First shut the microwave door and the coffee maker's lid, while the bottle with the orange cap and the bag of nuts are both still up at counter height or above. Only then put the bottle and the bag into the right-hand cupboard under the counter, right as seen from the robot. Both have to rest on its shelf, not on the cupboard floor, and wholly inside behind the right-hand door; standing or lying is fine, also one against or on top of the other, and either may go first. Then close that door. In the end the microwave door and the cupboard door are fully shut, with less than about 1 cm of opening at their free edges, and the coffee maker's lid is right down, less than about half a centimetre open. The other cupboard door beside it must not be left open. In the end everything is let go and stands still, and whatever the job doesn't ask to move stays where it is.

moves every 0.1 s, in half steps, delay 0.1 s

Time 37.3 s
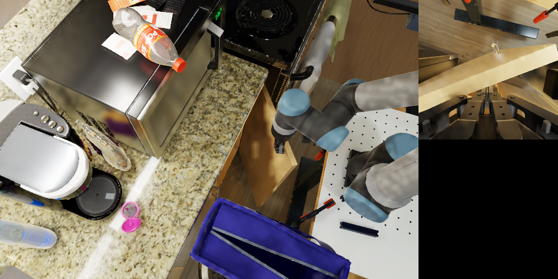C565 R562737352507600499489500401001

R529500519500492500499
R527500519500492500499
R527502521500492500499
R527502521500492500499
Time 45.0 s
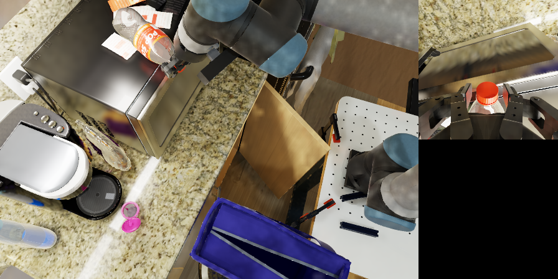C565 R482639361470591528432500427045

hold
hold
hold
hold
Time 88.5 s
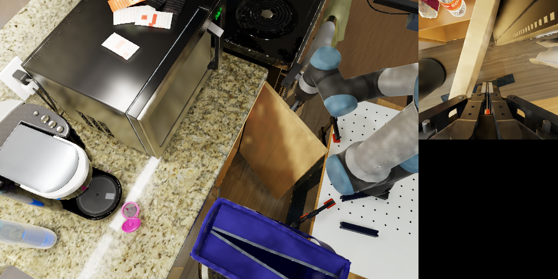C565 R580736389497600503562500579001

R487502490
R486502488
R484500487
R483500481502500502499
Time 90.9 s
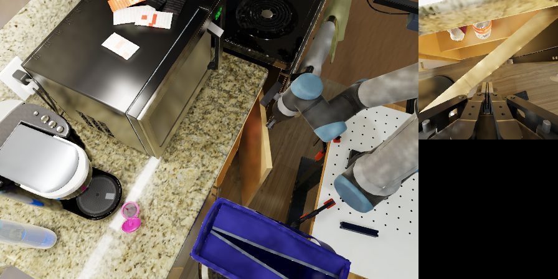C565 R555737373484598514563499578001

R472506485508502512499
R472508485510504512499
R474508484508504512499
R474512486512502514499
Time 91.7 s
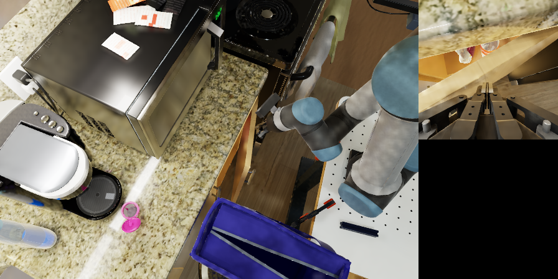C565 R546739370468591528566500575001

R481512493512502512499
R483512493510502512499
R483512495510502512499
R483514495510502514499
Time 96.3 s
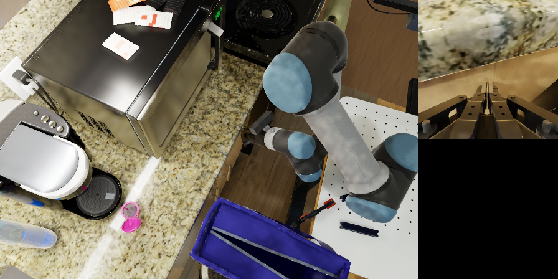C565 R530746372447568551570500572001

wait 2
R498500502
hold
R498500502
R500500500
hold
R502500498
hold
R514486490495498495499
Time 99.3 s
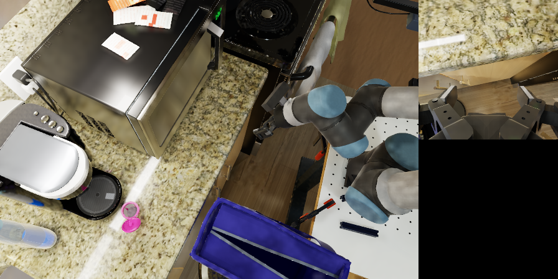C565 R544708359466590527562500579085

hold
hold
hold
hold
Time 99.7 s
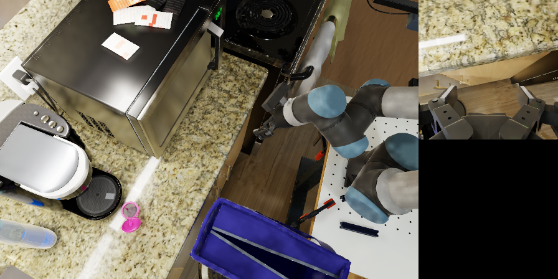C565 R544708359466590527562500579085

hold
hold
hold
hold
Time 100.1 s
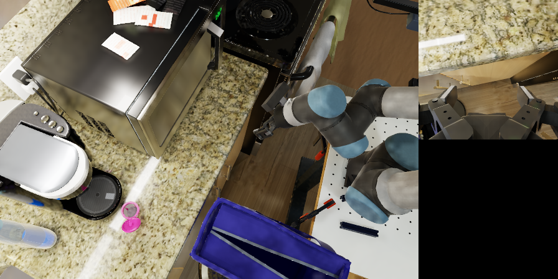C565 R544708359466590527562500579085

done
